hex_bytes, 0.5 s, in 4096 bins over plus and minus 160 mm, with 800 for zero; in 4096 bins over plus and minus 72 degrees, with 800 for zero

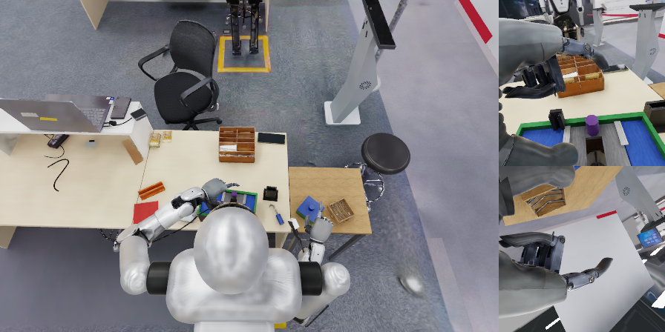R 298 1232 446, 2 52 85, 43 -78 46, 97, tips 54 88 122, 46 202 105, 15 109 55, -1 115 59, -24 114 57. L -84 1181 498, 43 90 5, -58 32 -75, 92, tips 49 -96 115, 49 -193 122, 17 -105 64, 1 -110 63, -23 -110 63. Camera 1402, 0 88 48, 100 0 0

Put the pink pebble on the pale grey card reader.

800800800800800800000800800800800800800800800800800800800800800800579A1E9016A76BB7E3000800800800800800800800800800800800800800800800
